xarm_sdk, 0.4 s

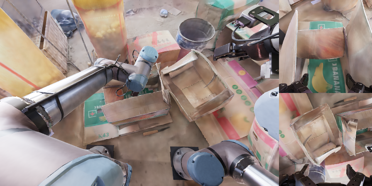R 374 -305 616, 48 2 -88, 0 100 2, 88. L 410 72 293, -5 32 -95, 99 17 1, 88. Camera 75 0 941, 43 2 -90, 2 -100 -2
right.set_servo_cartesian([373.8, -305.3, 615.8, 178.5, 28.6, 179.0])
right.set_gripper_position(850)
left.set_servo_cartesian([409.9, 71.8, 293.3, 179.3, -19.1, 100.1])
left.set_gripper_position(850)

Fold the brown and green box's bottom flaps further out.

left.set_servo_cartesian([410.0, 71.8, 302.9, 179.3, -19.1, 100.1])
